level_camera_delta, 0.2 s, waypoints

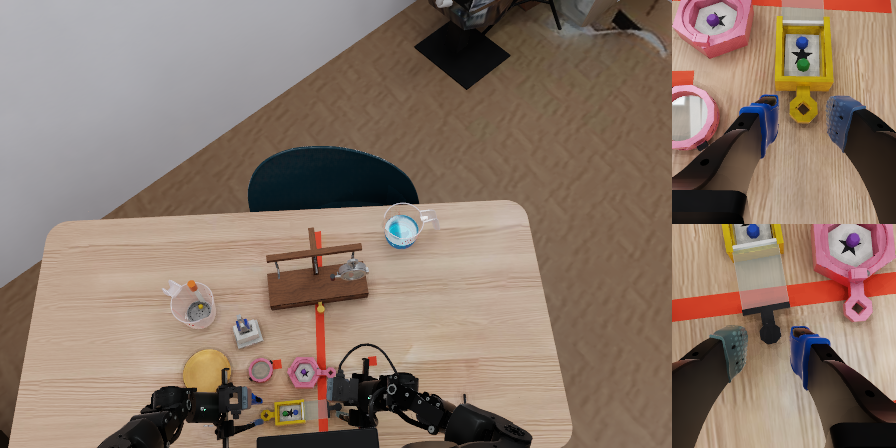R -1 1249 203, -58 82 4, 9 1 100, 30. L -174 1254 190, 79 61 8, 10 0 -100, 33. Camera 1299, -1 90 44, 100 1 0

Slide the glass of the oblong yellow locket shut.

R498507501500500500499 L503508498500500500501
